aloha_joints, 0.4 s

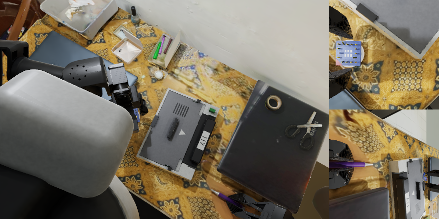R joints 10 -44 0 -75 -8 -31 89, 255 -305 8, -9 79 -61, 99 12 0, 11. L joints -28 46 -64 -124 -45 28 -89, 284 117 13, -7 -7 -100, -76 65 0, 62. Camera 110 -155 977, 26 19 -95, 60 -80 0
[-0.492, 0.803, -1.123, -2.161, -0.787, 0.487, -1.545, 0.67, 0.172, -0.774, -0.008, -1.308, -0.131, -0.539, 1.561, 0.12]

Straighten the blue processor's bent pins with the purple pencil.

[-0.538, 0.817, -1.169, -2.167, -0.756, 0.513, -1.527, 0.41, 0.172, -0.774, -0.008, -1.308, -0.131, -0.539, 1.561, 0.00]
